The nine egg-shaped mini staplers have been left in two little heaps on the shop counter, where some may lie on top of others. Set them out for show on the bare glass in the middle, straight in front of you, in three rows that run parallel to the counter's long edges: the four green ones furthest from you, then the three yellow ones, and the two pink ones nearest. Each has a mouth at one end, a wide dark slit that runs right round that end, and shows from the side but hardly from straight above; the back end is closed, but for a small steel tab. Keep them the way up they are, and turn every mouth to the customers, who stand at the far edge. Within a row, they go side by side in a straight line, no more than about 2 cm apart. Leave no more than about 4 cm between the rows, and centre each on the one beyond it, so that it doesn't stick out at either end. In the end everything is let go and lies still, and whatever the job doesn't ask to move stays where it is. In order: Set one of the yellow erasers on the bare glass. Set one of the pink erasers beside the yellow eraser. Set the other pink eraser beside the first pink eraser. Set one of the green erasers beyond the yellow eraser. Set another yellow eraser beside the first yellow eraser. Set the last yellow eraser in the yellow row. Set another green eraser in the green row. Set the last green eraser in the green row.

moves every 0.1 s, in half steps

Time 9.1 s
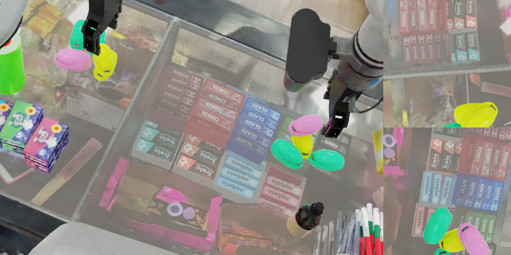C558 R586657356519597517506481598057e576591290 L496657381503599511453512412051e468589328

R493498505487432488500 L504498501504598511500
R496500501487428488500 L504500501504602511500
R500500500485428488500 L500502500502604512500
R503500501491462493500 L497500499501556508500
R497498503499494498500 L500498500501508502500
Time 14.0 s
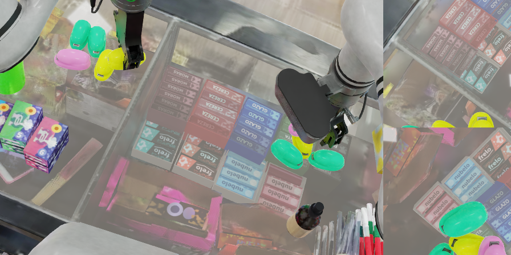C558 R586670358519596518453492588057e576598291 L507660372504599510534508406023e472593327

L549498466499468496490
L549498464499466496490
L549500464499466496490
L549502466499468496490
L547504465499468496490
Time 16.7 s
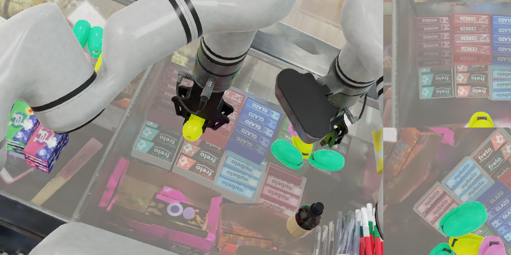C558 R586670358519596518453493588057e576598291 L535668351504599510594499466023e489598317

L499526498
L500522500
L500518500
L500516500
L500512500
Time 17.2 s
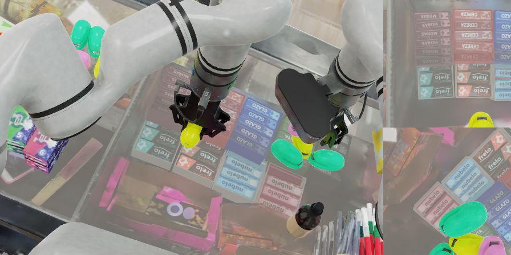C558 R586670358519596518453493588057e576598291 L535673351504599509594499466023e488602317

L498512501
L499512503
L498512501
L500508500
hold
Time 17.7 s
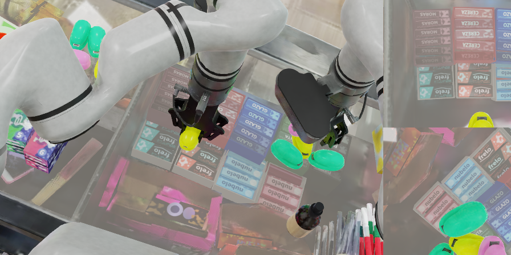C558 R586670358519596518453493588057e576598291 L535675351504599509594499466023e488604317

hold
hold
hold
R500500500500500500460 L498500501501502502516
R500500500500500500460 L500500500501500502516
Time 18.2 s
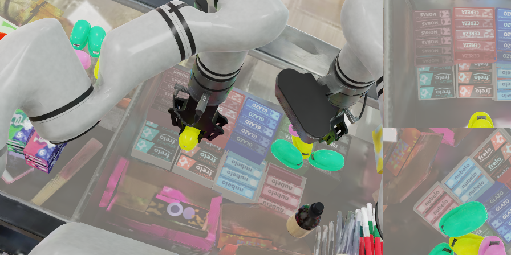C558 R586670358519596518453492588034e576598291 L535675351504599510594500466030e488603317

R500500500500500500460 L500500500501500502513
R500500500500500500475
R500500500500500500478
R500500500500500500479
R500500500500500500479
R500492500 L500490500
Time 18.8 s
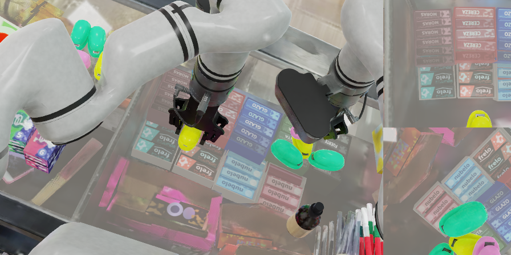C558 R586670358519596518453493588021e575597291 L535675351503599510594501466038e489602316

R500484500 L499482498
R500460500 L499460496
R500440500 L501444496
R486450496501516504490 L493454505499484496500
R473470490501532508490 L484470510498468494500
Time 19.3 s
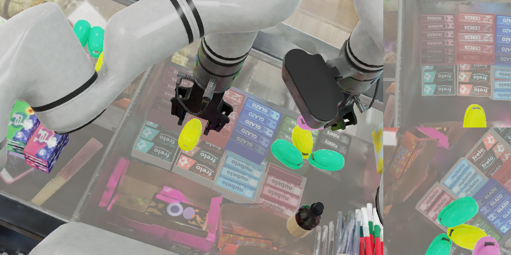C558 R586661357519597517461492592021e572592292 L534666351503599510596499473038e488598317

R460484482500534511490 L472482516498464494500
R450490479498534511490 L466484523499464496500
R450492477497532510490 L460488525497464497500
R450494477499534509490 L462490524498464494500
R450496477499532509490 L462492524498462494500
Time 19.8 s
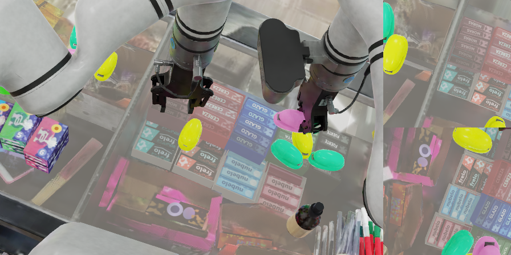C558 R574659351515598510495491599021e568590293 L526663356504599509600495507038e482600322

R451500475496532508490 L460494525497464497500
R451500475496534508490 L460494525497464497500
R447498476496532508490 L460494525496462495500
R451500475496532506490 L460496525496464495500
R449502475496534506490 L460496525499464496500
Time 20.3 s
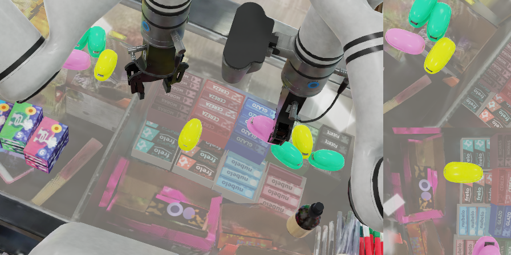C558 R562659345511599502529495596021e565591293 L516662362505600508592492539038e476601325

R449502475496534506490 L459496523499462496500
R449502475495532504490 L459498523497464497500
R449504475495532504490 L457498523497464497500
R449504475495534504490 L460498525496462495500
R452506477495534504490 L460498525496464495500
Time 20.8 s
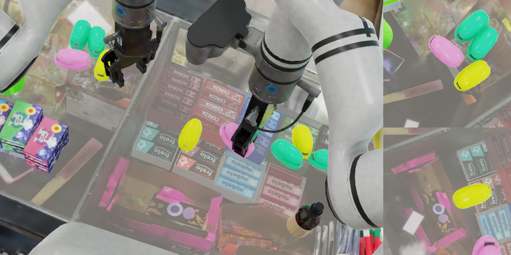C558 R550660339507600495560500580021e561592294 L507661367506600507573491567038e470602328

R451506475494532502490 L460498525497464497500
R451510475492532503490 L459500523497462497500
R449510475492532503490 L459500523497462497500
R453514474494534500490 L458500525497462497500e470488511
R453516474494534500490 L460500525497462497500e469486509
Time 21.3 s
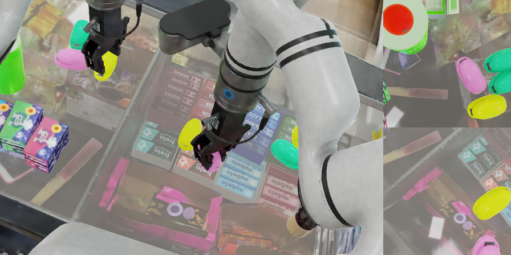C558 R539663332503599488583504556021e555594295 L497661373506600507546491588038e464601330

R461518480492532501490 L458500525496464495500
R471516485492530501490 L461502522496466495500
R483508493496520501490 L476500515497478499500
R493502498499532496490 L479500512497482499500
R496500499500546494490 L481498513499480498500
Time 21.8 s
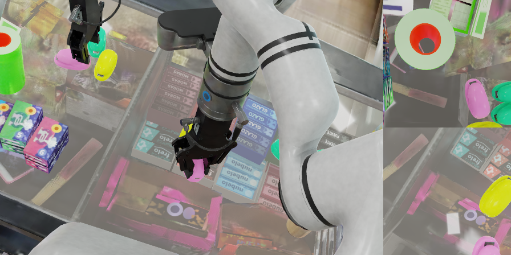C558 R534666330500599483596504527021e551595295 L490661377507600506524493597038e461598331

R496498499502542493490 L479500514499480498500
R497498499501532496490 L482502510497484499500
R501500497499520496490 L487502507497490499500
R500500500498530494490 L491498505499488498500
R498498501500544494490 L490498508499482498500
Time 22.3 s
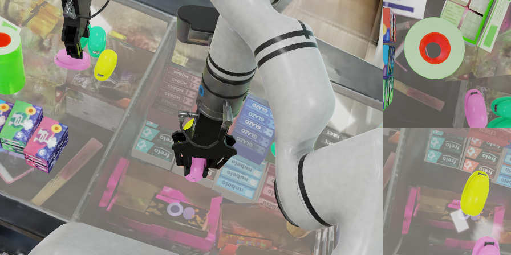C558 R534666330500599483600499495021e550595295 L487662379507600505511494599038e459597331

R498498501502550493490e506496500 L486502509497478499500
R499500498500540494490 L487500507497482499500
R501498502501518497490 L495498504499492498500
R499496503
hold
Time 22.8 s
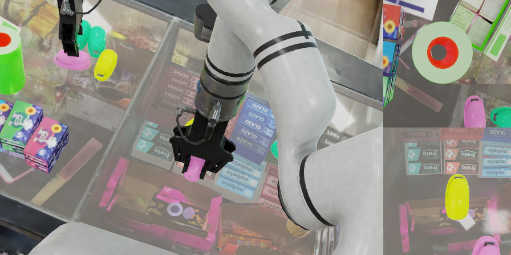C558 R534666330500599484596495473021e551595295 L485662380507600505502495600038e459596331

hold
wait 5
R498514501 L498522501500500500506
R498524501 L494540500500500500506
R497528499 L492546496
R499520498 L497530497
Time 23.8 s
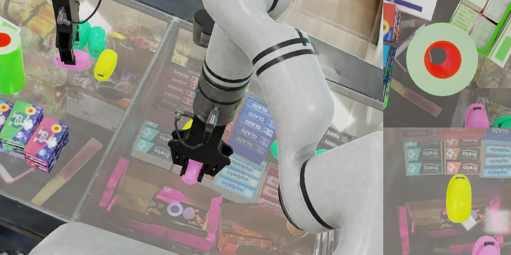C558 R534669330500599484596496473021e552597295 L484668381507600505501495600043e457602332

R500518500 L502524499
R500518500 L502524499
R500518500 L501524497
R500516500 L501520497
R500514500 L502516499
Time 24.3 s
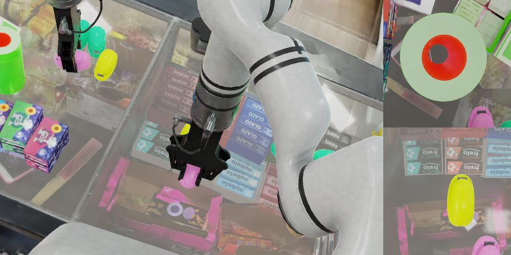C558 R533673330500599484596496473021e553599295 L485673381508600505501495600043e457605331

R500516500 L500516500
R500516500 L499518498
R500514500 L499516498
R500510500 L499510498
R500506500 L497504499
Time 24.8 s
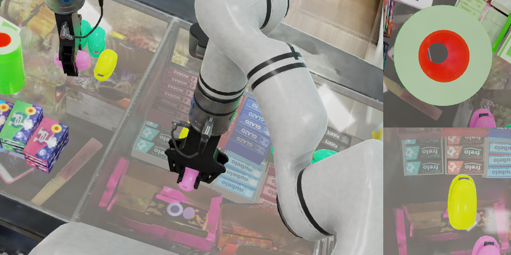C558 R533675330500599484596496473021e553601295 L485676381508600505501495600043e457606331

hold
hold
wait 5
R500500500498498501518 L502500499500500500460
R500500500498498501518 L502500499500500500460
R498498501500500500514 L502500499500500500470
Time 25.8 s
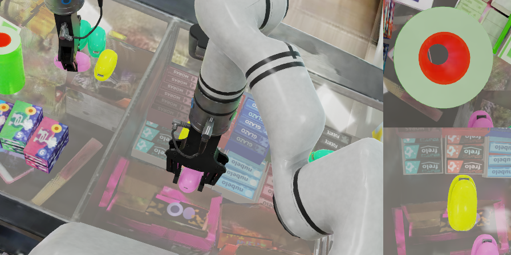C558 R534676330500599483596495473036e552601295 L485676381508600505501495600024e457606331

L500500500500500500477
L500500500500500500478
L500500500500498500478
hold
R501490502 L500492500
